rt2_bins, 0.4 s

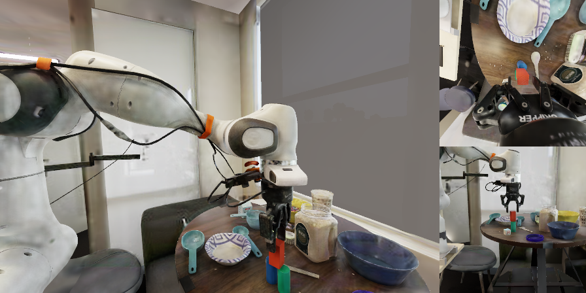R 530 -132 121, -1 0 -100, 92 38 -1, 60. Camera 216 -460 400, 43 90 -7, 90 -44 -2

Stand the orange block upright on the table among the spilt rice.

0 128 128 123 128 128 128 83
